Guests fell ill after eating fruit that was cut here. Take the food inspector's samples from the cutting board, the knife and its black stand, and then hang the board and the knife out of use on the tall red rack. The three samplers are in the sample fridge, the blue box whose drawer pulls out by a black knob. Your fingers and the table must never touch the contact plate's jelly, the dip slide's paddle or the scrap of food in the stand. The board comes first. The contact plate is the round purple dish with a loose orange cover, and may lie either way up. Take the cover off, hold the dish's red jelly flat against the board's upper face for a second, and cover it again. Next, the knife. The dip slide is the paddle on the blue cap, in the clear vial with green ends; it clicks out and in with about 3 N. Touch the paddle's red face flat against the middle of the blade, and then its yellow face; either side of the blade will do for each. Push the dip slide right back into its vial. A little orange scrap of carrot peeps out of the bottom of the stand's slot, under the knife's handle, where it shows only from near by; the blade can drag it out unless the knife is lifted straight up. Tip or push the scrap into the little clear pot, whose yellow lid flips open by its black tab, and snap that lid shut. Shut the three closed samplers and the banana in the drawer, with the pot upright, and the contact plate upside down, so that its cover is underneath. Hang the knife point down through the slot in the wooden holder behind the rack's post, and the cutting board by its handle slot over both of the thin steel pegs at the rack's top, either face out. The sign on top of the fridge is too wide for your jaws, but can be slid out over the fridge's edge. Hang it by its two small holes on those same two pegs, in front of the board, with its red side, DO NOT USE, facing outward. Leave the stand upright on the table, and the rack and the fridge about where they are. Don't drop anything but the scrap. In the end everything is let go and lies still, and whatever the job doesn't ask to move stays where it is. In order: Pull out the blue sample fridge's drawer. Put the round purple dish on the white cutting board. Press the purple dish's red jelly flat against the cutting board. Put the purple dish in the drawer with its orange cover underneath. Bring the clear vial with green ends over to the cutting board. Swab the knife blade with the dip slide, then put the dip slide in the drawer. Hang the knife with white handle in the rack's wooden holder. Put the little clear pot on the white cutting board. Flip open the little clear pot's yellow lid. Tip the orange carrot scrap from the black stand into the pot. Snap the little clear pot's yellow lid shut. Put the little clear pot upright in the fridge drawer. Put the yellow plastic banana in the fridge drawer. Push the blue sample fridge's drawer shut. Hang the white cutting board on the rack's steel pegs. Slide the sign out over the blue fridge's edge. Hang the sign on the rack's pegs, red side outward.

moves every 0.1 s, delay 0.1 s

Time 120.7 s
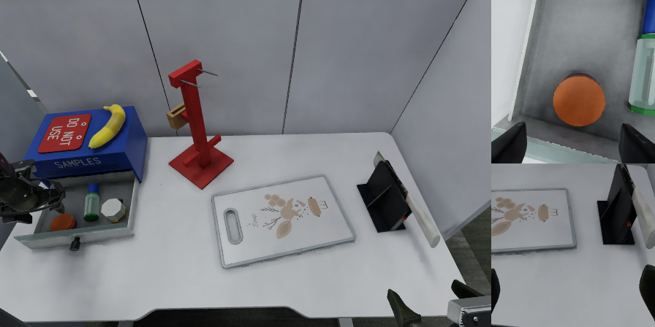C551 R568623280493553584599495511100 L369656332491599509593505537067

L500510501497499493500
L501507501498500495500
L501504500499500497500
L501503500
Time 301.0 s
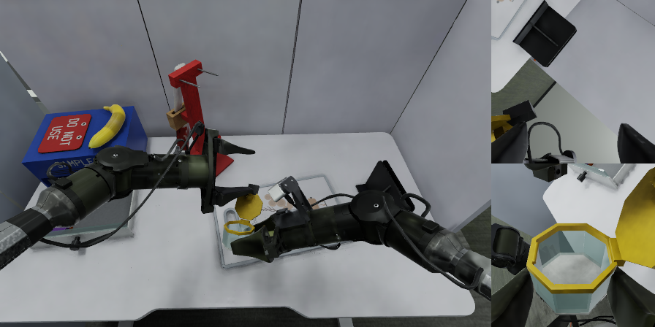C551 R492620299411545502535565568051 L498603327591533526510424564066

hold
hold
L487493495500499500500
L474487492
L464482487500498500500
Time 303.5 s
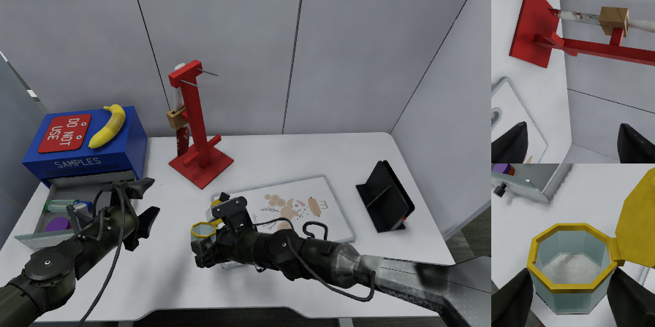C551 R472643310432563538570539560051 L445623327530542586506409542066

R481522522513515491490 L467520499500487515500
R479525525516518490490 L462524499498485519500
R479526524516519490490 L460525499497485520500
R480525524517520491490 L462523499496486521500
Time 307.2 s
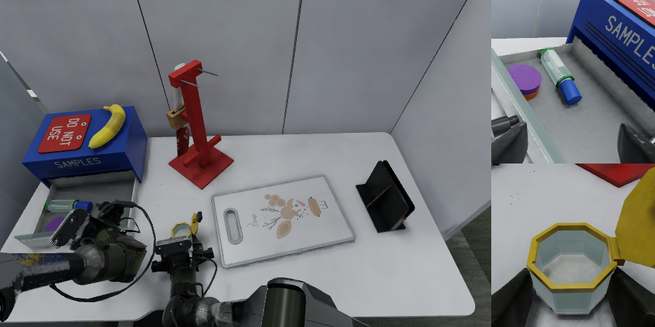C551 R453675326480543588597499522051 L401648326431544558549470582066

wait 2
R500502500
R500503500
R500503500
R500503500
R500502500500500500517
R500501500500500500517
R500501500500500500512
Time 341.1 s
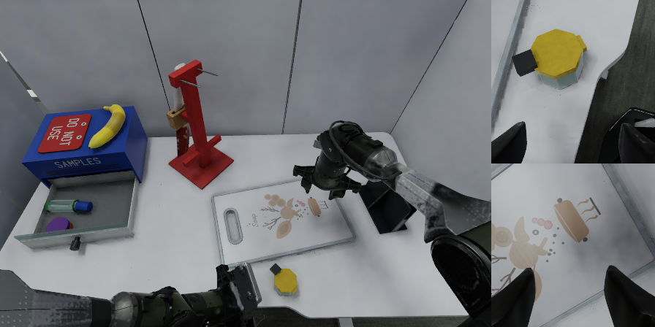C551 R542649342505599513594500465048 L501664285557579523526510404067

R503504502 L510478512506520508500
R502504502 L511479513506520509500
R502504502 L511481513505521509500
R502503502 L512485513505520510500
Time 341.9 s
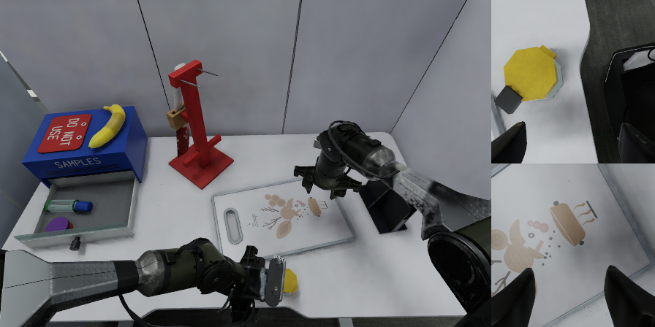C551 R543649342506599512594498465048 L504661286539592502478512403067

L517491517504521509500
L517492517504521509500
L517493517504521509500
L518493517504520508500
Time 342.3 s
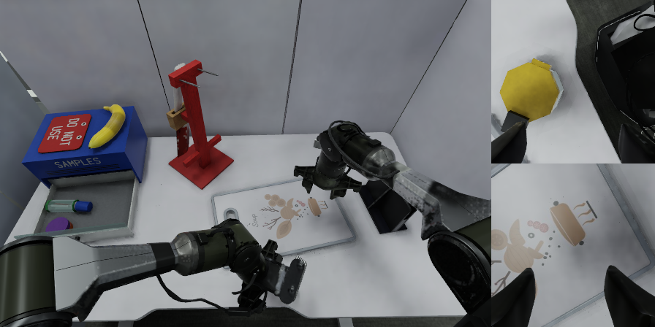C551 R543649342506599512594498465048 L508661289525597495454507412067

L518493516504518507500
L516493513503514505500
L515492511503512502500
L514492510503510501500
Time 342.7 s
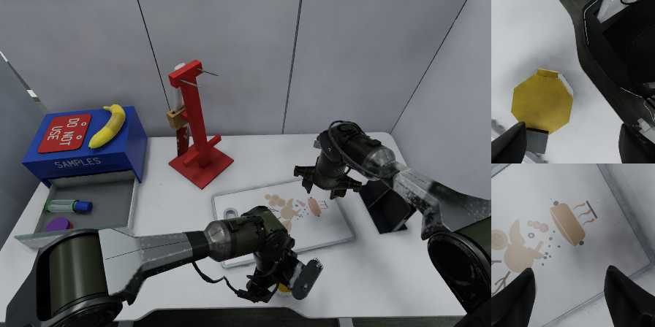C551 R543649342506599512594498465048 L511663292512599492437501422067

L515492511503509500500
L515492511503509501500
L515492510503509501500
L512491508503506499500
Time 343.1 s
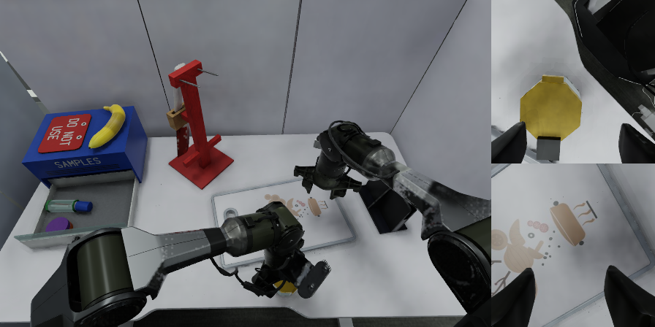C551 R543649342506599512594498465048 L514663294505599490429497430067

L510491507503504497500
L509491507503501496500
L509490507503501495500
L509490507503500495500
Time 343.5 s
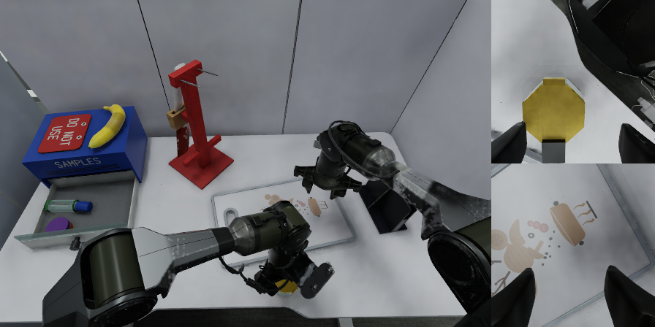C551 R543649342506599512594498465048 L514664294503599490427495432067

L509490506503500495500
L508491506503500495500
L506492505503500496500
L504494503502500497500
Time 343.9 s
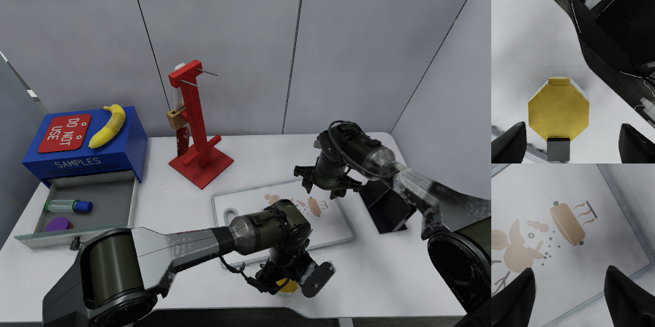C551 R543649342506599512594498465048 L515662295505600491426498432067

L503496502
L502498501
hold
hold
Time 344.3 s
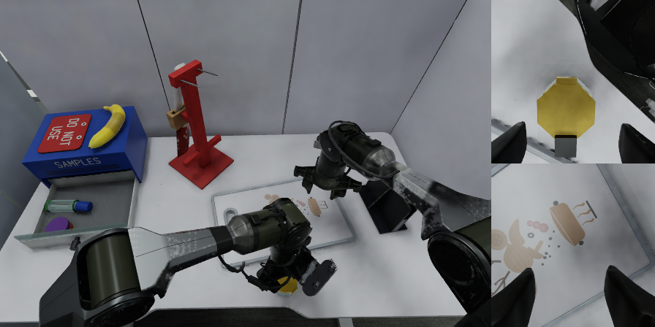C551 R543650342506599512594498465048 L516661295506600493426500432067

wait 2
L502510500
L503518501
L503522500
L501526499
L499525498
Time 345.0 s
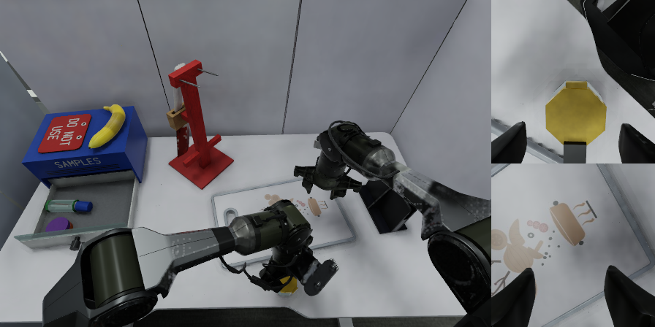C551 R543650342506599512594498465048 L518665296509599494426502432067

L499522498
L498519497
L498517497
L498517497
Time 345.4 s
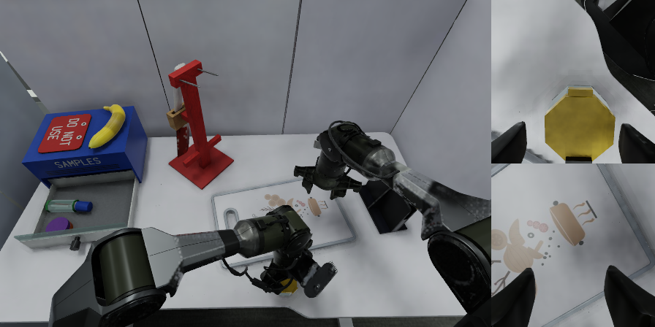C551 R543650342506599512594498465048 L518669297509599494426502432067

L498517497
L498518497
L497515496
L497512496
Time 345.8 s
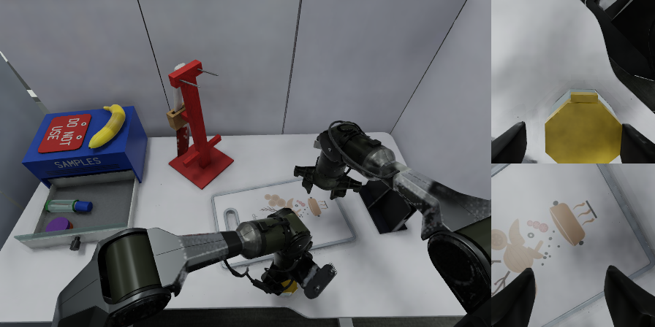C551 R543650342506599512594498465048 L519672297509599494426502432067

L496510496
L496509496498500502494
L496509496498500502494
L496509496498500502488
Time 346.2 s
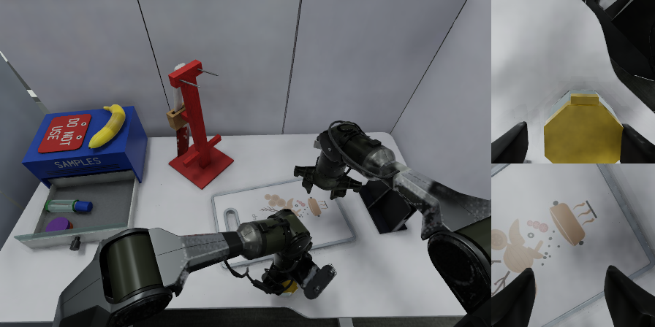C551 R543650342506599512594498465048 L519672297508599494426502433064

L497507497498500502488
L498504498499500501488
L499501499500500500488
L500501499500500500488
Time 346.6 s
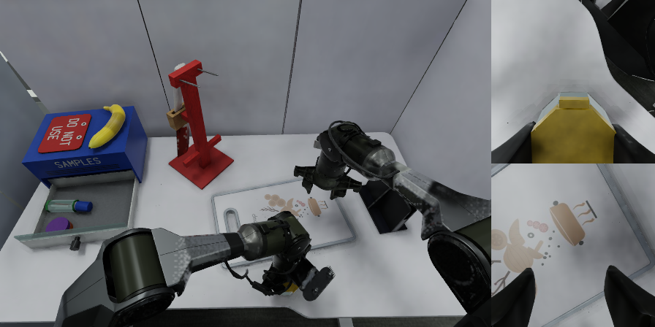C551 R543650342506599512594498465048 L518674296507600493426500433052

L499501499500500500494
L499501499500500500494
L500501499500500500494
L500501499500500501504
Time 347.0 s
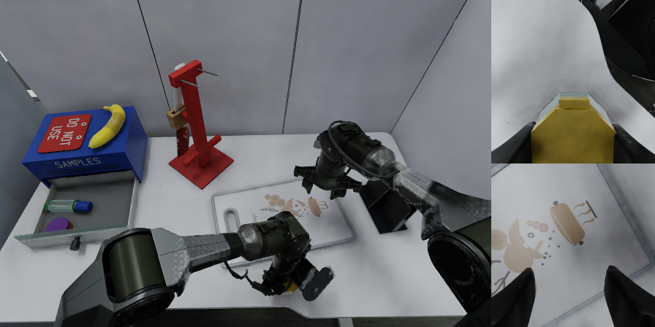C551 R543650342506599512594498465048 L518674296507600493426501433052

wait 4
L497486501500499500500
L493471502
L490459504500497500500
L480456509500494500500
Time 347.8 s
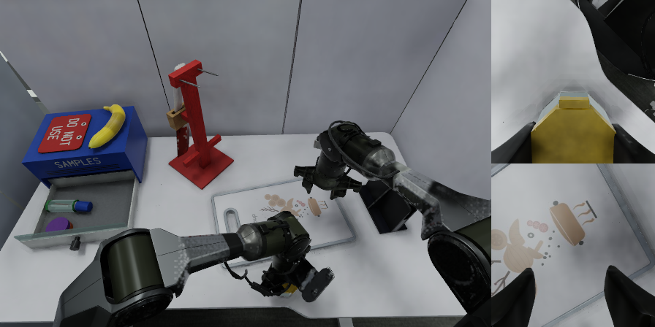C551 R543650342506599512594498465048 L517672295506600492426499433052

L471460514500490499500
L462466517500487499500
L471477514500490500500
L470480512500489500500
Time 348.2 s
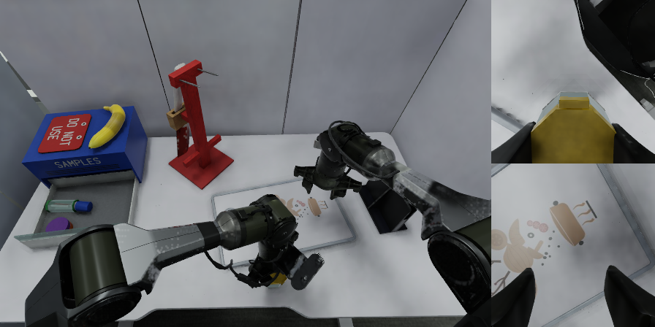C551 R543650342506599512594498465048 L507661299506600492432498426052

L467480512500488499500
L459477514501485499500
L470480513501488498500
L470481513501487498500
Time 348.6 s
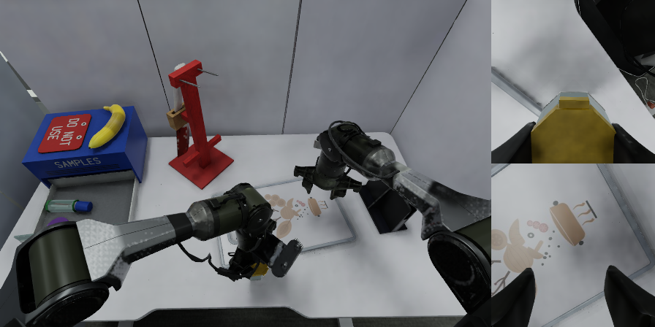C551 R543650342506599512594498465048 L497656301506600493441498419052

L467481513501486498500
L461480514501484498500
L471483512501487498500
L470484511502487498500
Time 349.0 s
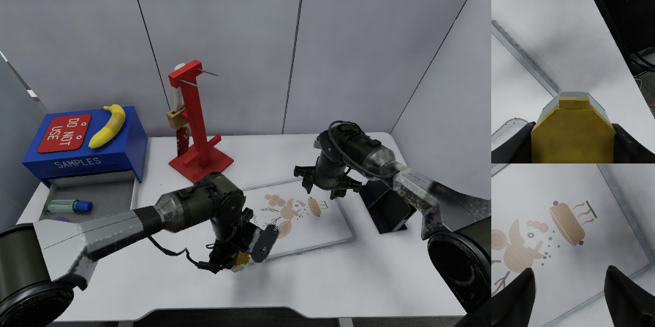C551 R543650342506599512594498465048 L487653305507600494453498412052

L466484511502485498500
L462483512502483498500
L459483515502481498500
L458484515502480497500
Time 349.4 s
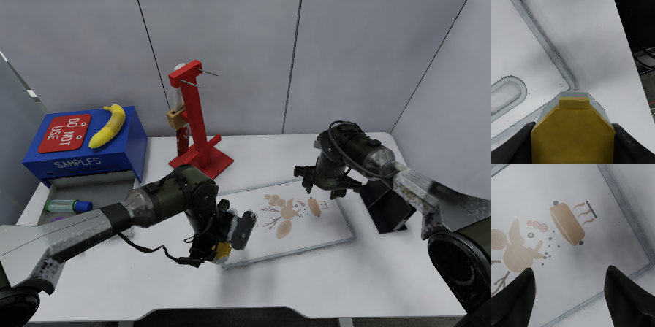C551 R543650342506599512594498465048 L478650307508600496464499407052

L462486513502482498500
R485503497500495500500 L465487511502482498500
R471506495499491500500 L466488510502482498500
R460509492498488500500 L465488510502482498500
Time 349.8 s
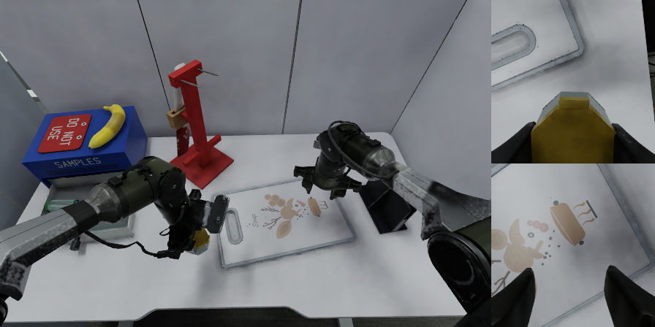C551 R542650342507599512594498467048 L466647312510600499482501402052

R454509492499487499500 L465488511503482498500
R453508493500487500500 L466489511503482498500
R453507493500487500500 L466490510502482498500
R453507493500488500500 L466491511502481498500
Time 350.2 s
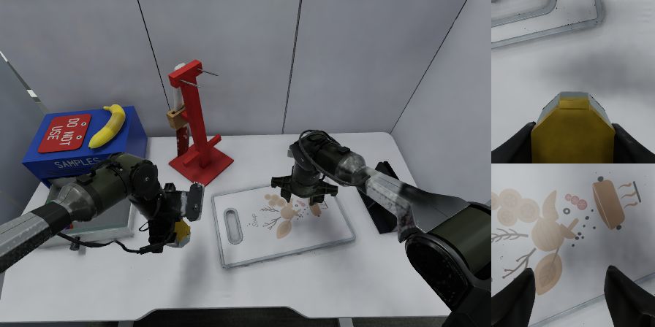C551 R527654338506599510598496482048 L454645315510599502503502400052

R453507493500488500500 L467491510502481499500
R453508493501488501500 L467491510503481499500
R454508493501489501500 L467492509502482499500
R453507493501489501500 L466492510502482499500
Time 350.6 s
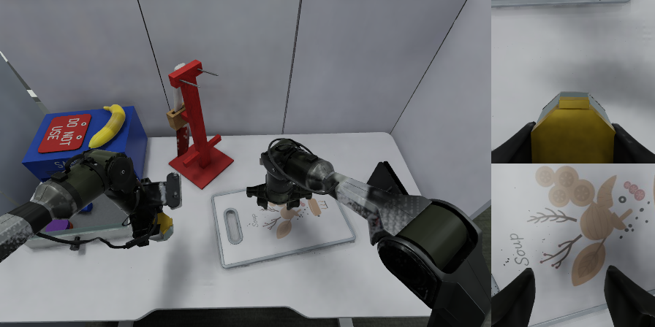C551 R514657337505599511600496494048 L445645318510599505519503402052

R453507492501489501500 L466493510502482499500
R453507492502490502500 L466493509502481499500
R453508491502490502500 L466493509502481499500
R453507491502490502500 L466494510502481500500
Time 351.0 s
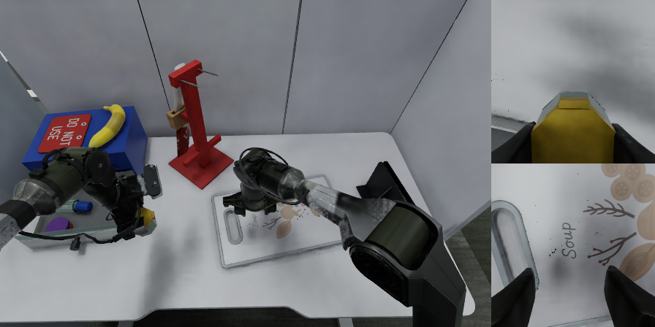C551 R498661334503599513600496506048 L433644321509599507539503408052

R453507491502491503500 L466494510502482500500
R453507491502491503500 L465495511502482500500
R453507492503491503500 L464496513501482500500
R467504494502494503500 L460497514501480500500
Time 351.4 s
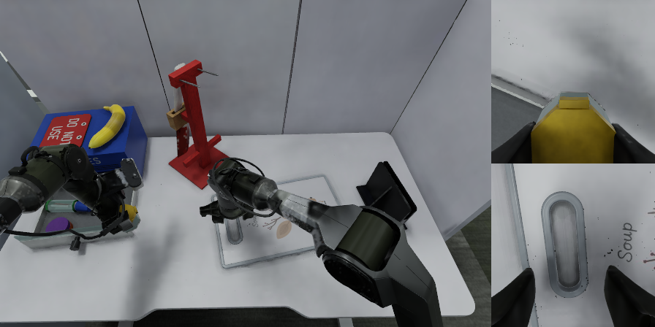C551 R485663332500599515599498515048 L424644324507599508553503416052

R482501496501497502500 L457498515501479499500
R492498498 L463498513501482500500
R496497500 L462499513501482500500
R496497500 L460499513501482500500
